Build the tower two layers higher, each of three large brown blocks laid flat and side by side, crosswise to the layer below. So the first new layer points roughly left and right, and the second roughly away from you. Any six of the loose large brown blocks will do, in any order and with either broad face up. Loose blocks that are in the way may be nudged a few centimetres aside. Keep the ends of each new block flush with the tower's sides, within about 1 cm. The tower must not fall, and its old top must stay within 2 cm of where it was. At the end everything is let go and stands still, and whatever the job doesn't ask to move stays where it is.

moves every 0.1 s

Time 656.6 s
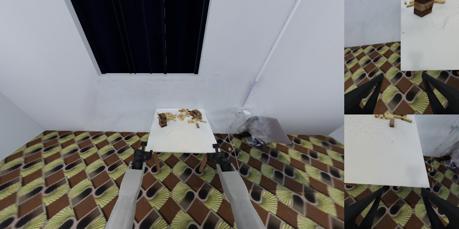C538 R589691360507564577599488500089e580657210 L447686364493560580599515497089e452657212 E500538

R500493499499500502500 L500497500 B500500502
R500484499499499503500 L499495499
R502471498499499505500 L498488497502500500500
R503464497498499507500 L497481497503500500500
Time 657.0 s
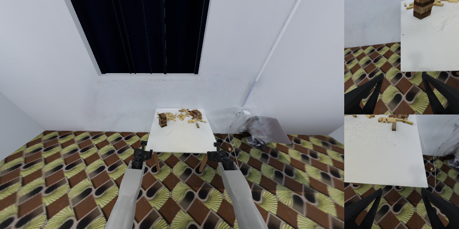C538 R588684359502566575600495502089e582657210 L447682364494559581599515497089e452657212 E500538

R509459495497500506500 L496475496503500500500
R512457495496500504500 L496474494503500500500
R514458495495501502500 L496469493504500501500
R520455493492501499500e638458519 L495466493505500501500
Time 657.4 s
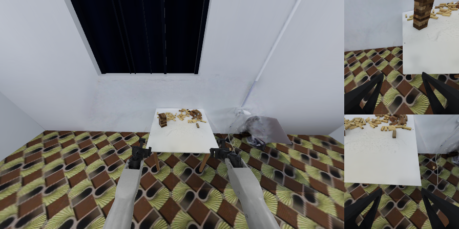C538 R590673357498568574600502501089e592656210 L446670363494554584599515498089e451657210 E500538

R526455491491502498500e642447523 L495465493505500500500
R528453489489502498500e636442526 L495466493504500500500
R526455487489502498500e623442526 L496468494504500501500
R526459486488502497500e610443524 L496470495504500501500
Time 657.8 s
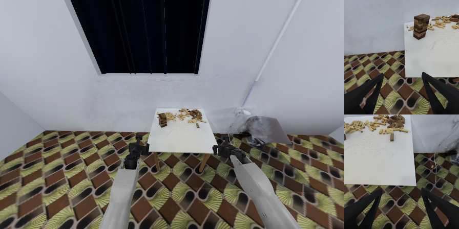C538 R594665357498570572600503499089e613649213 L445656361494548587599515499089e450657208 E500538

R525465486489502497500e596446522 L496476495503500500500
R523470486490501497500e582449519 L497479495502500500500
R520475489492501497500e569454517 L498486496
R517480491494501496500e557459515 L498491497501500500500
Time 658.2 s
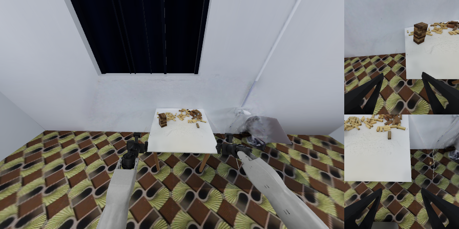C538 R597659354499575566600503498089e630640217 L445648360494546589599515499089e450657208 E500538

R512485495496501497500e538471511 L498497498
R509489499498500497500e521483507 L498500498
R505493503 L499502498
R499498501 L498502499
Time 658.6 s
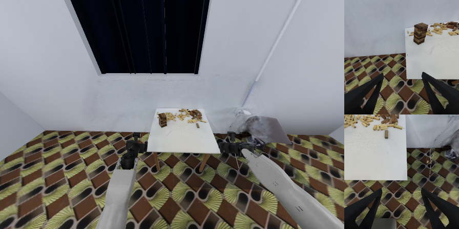C538 R601656353502577564600500497089e639633219 L444648360494546589599515499089e449657208 E500538

R498499500
R500498501
R499498501
R500498501
R500498501
R500498501
R500498501
R500498501
R500498501
R500498501
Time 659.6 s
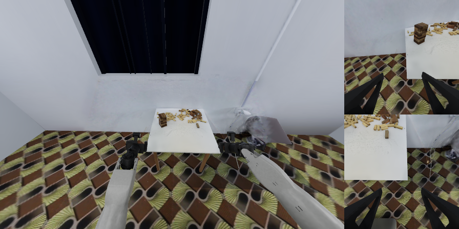C538 R600656353502577564600500497089e639633219 L444648360494546589599515500089e449657208 E500538

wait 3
B505501500
B509502500
B514503500
B517504500
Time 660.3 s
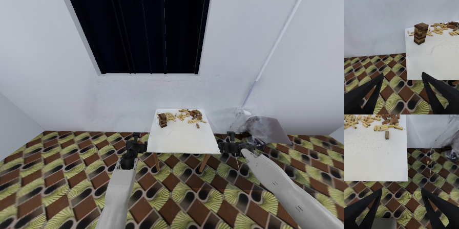C537 R602653355501577564600500497089e642631221 L446646361493546589599515500089e452654210 E500538

B519505500
B519506501
B519506500
B519506500
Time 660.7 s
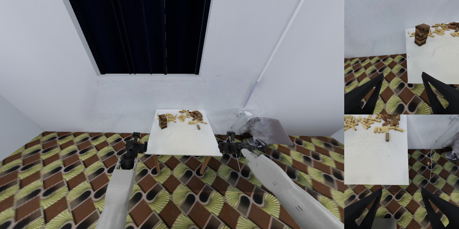C538 R598654355501577564600500497089e637631221 L442646361493546589599515500089e447654210 E500538

B519506500
B519506500
B519506500
B519506500
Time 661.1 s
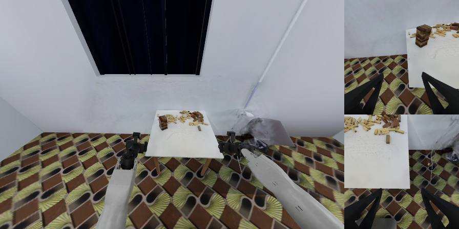C537 R597654358500577564600500499089e638631225 L440646361492546589599515502089e449655209 E500538

B519506500
B519506500
B519506500
B519506500
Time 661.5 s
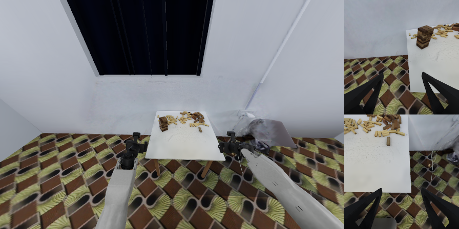C537 R598656356501577564600500498089e637634222 L441649361493546589599515500089e448657209 E500538

B519505500
B519505500
B519505500
B519506500
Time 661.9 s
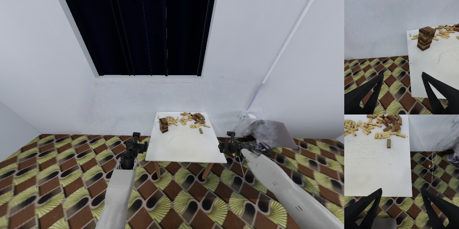C537 R597650354501577564600500498089e636627220 L440642359493546589599515500089e446650208 E500538

B519506500
B519506500
B519506500
B519506500
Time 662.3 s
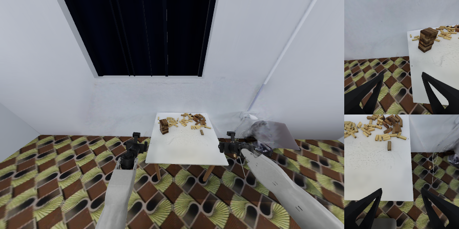C538 R598652354502577564600500497089e637629220 L442644360493546589599515500089e447652208 E500538

B519506500
B519506500
B519506500
B519506500
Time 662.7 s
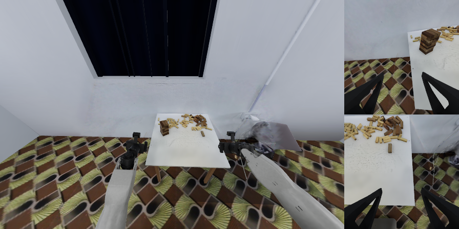C538 R598654354501577564600500498089e638631221 L442646360493546589599515500089e448655208 E500538

B519506500
B519506500
B519506500
B519506500
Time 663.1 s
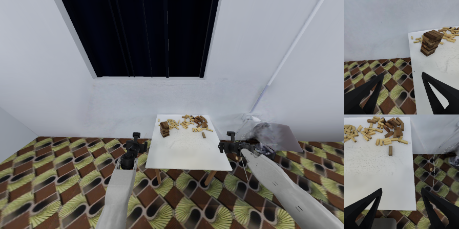C537 R595654356501577564600500498089e635632222 L439647361493546589599515500089e445655210 E500538

B519506500
B519505500
B519505500
B519505500
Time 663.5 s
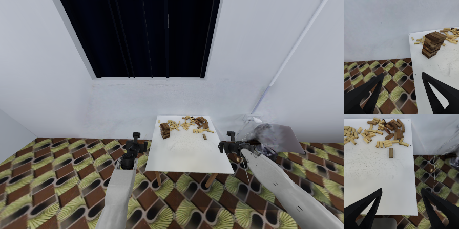C538 R594655349501577564600500498089e634632216 L438647355493546589599515500089e444656203 E500538

B519506500
B519506500
B519506500
B519506500
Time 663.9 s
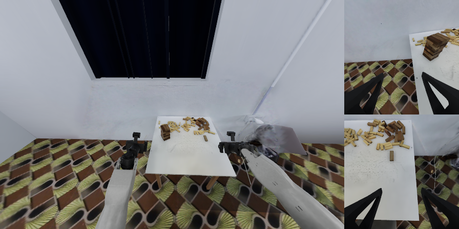C538 R597655353501577564600500498089e636632219 L440647359493546589599515500089e446656207 E500538

B519506500
B519506500
B519506500
B519506500
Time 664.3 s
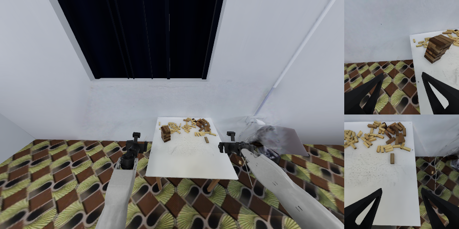C539 R601659356502577564600500497089e639636222 L445651363494546589599515499089e449660211 E500538

B519506500
B519506500
B519506500
B519506500
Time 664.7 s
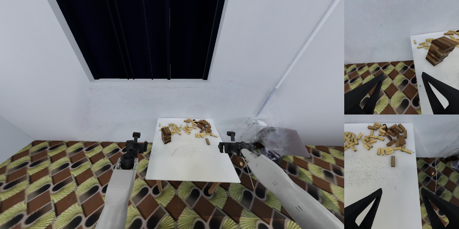C538 R597655354501577564600500498089e636632220 L440647360493546589599515500089e446655208 E500538

B519506500
B519506500
B519505500
B519505500
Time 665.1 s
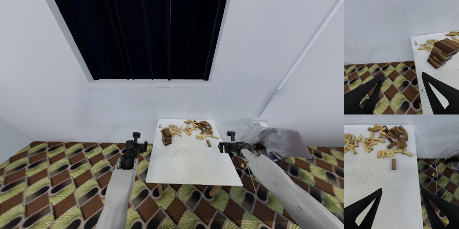C538 R600659356501577564600500498089e639636222 L444651361493546589599515500089e449660210 E500538

B519505500
B519506500
B519506500
B519506500
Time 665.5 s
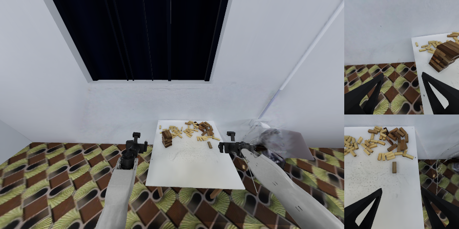C538 R592652353501577564600500498089e632629220 L436644359493546589599515500089e442653207 E500538

B519506500
B519506500
B519506500
B519506500
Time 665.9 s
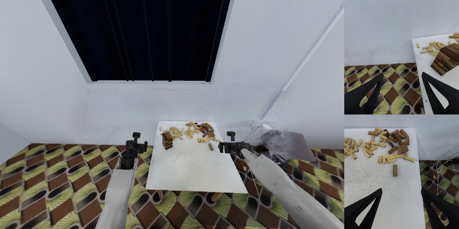C538 R599656354501577564600500498089e638633221 L442648360493546589599515500089e448657208 E500538

B519506500
B519506500
B519506500
B519506500
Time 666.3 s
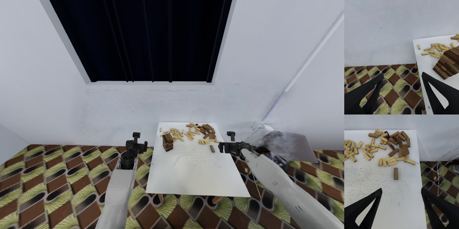C537 R596654354502577564600500496089e634631220 L440646361494546589599515499089e444654210 E500538

B519506500
B519506500
B519505500
B519505500
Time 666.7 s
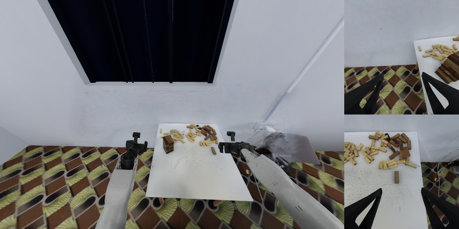C538 R598654354501577564600500498089e637631220 L441646360493546589599515500089e447655208 E500538

B519506500
B520506500
B520506500
B520506500
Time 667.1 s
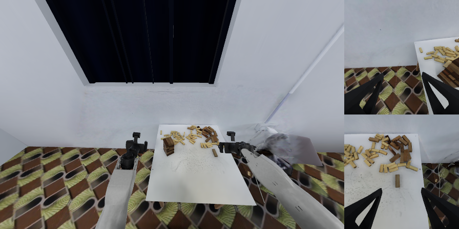C537 R597653355502577564600500497089e636630222 L441645362494546589599515499089e446653210 E500538

B519506500
B519506500
B519506500
B519506500
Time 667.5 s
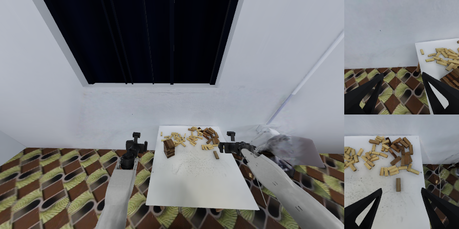C537 R593655354501577564600500499089e634632220 L437647358492546589599515501089e444656206 E500538

B519506500
B519506500
B519505500
B519505500
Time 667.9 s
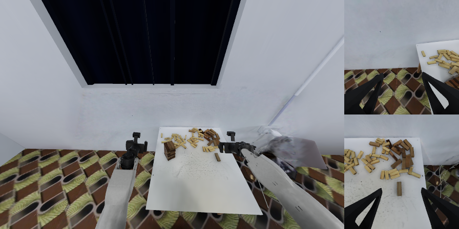C537 R596655356501577564600500498089e635632222 L440647361493546589599515500089e446656209 E500538

B519505500
B519506500
B519506500
B519506500
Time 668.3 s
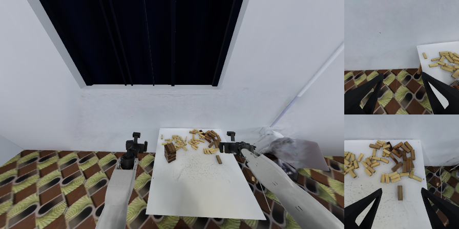C538 R599659353501577564600500498089e639636219 L443651359493546589599515500089e449659207 E500538

B519506500
B519506500
B519506500
B519506500
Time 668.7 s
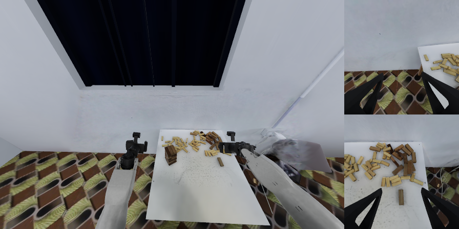C538 R597654357501577564600500498089e637631224 L441646363493546589599515500089e447655211 E500538

B519506500
B519506500
B514505500
B509503500
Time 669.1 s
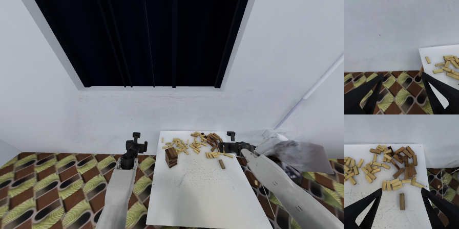C537 R595654354501577564600500498089e634631220 L439646360493546589599515500089e444655208 E500538

B505502500
hold
hold
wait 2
R504503506
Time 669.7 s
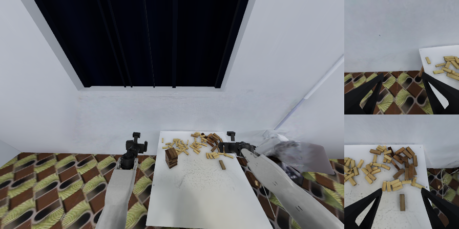C537 R595654354501577564600500498089e635631221 L439646359493546589599515500089e444655208 E500538

R508506513498500501500
R515511526497501501500e514483526
R522513535496501500500e517478535
R531513546496501499467
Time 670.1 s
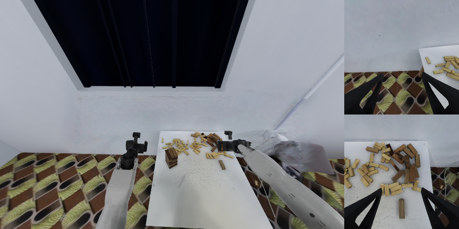C537 R598661362499581559600502499082e637627229 L439646359493546589599515500089e444655208 E500538

R540511555496502498467
R536514554495502499481e502479550
R528518552495501500500e501476551
R527519546495501500500e501476546
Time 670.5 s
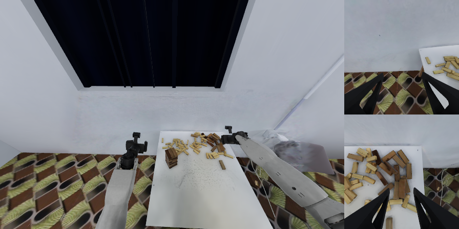C537 R607667377500584554600501499054e637621244 L439646359493546589599515500089e444655208 E500538

R529515544496501500500e499477544
R529513537497502499500e500478537
R523509530498502499500e500481530
R515506520
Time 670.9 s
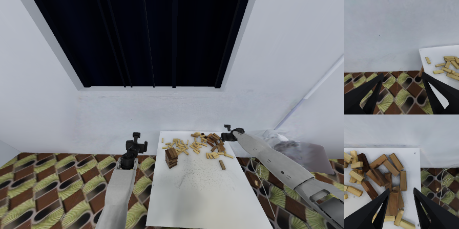C537 R615674388501587550600500498054e637615255 L439646359493546589599515500089e444655208 E500538

R508505511
R502507503
R499511500e506490504
R499513499e507489505
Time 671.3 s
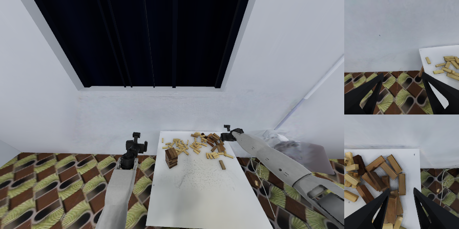C537 R614679388500587549600501498054e637614257 L439646359493546589599515500089e444655208 E500538

R503508501
R509499507
R506502505
R501508501e503493504
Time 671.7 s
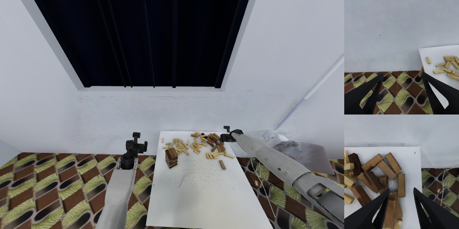C537 R616681389501586550600500497054e638612258 L439646359493546589599515500089e444655208 E500538

R501510500e504492504
R502503501
R505496504
R504495504
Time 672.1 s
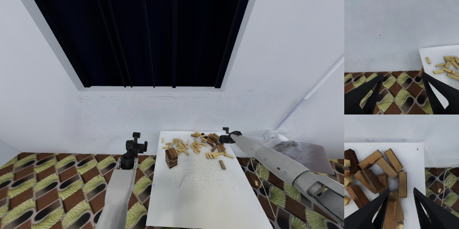C537 R615684389501587550600500498054e638611259 L439646359493546589599515500089e444655208 E500538

R502498502
R502500501
hold
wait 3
R501502504500499500484
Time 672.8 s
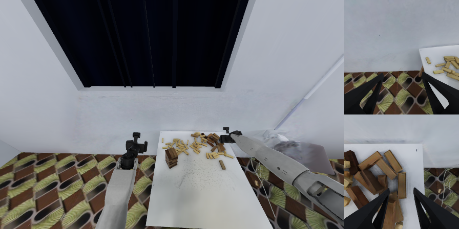C537 R616684389501587550600501498050e638611260 L439646359493546589599515500089e444655208 E500538

R502506507500499500484
R503506507500500500492
R497508503
R496511500e500496504
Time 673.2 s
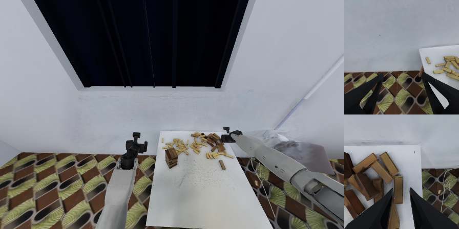C537 R617686391501586550600500498037e637611261 L439646359493546589599515500089e444655208 E500538

R497511499e501495504
R500507501
R501505502
R500505501500500500463
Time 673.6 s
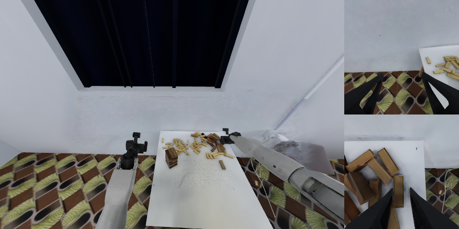C537 R617689391501587550600501498030e637610262 L439646359493546589599515500089e444655208 E500538

R498503500500500500463
R497502500500500500478
R497502499500499500479e503495502
R498502499500499500479e503494502
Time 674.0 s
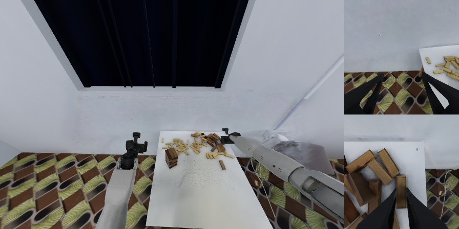C537 R617690392501586551600500499021e637609263 L439646359493546589599515500089e444655208 E500538

R499501499500500500479
hold
R499501499
hold
R499502498
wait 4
R504496499
R507492498498500500490
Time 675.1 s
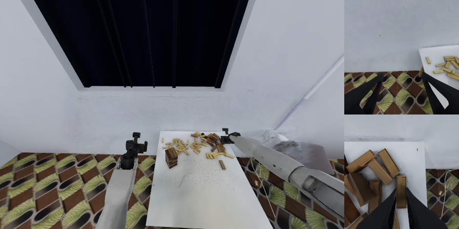C537 R617690391501586550600500498021e638608263 L439646359493546589599515500089e444655208 E500538

R508485499
R508477501
R504467501
R499458502
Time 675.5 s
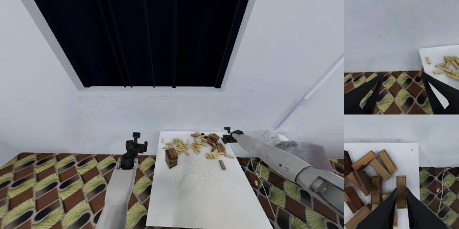C537 R619682390501588548600500498021e642605261 L439646359493546589599515500089e444655208 E500538

R480454495502488500490e521474496
R463455486501477500490e524468495
R452460479501474500490
R450464480502476499490
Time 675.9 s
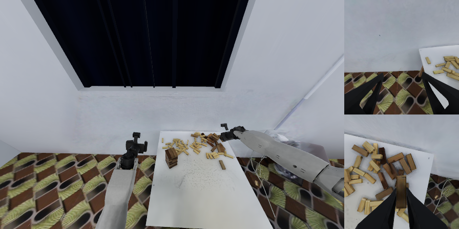C537 R603667383486587547596501527021e649596259 L439646359493546589599515500089e444655208 E500538

R443472476501474500490
R440476473500472500490
R440475474500472500490
R442471478501473500490
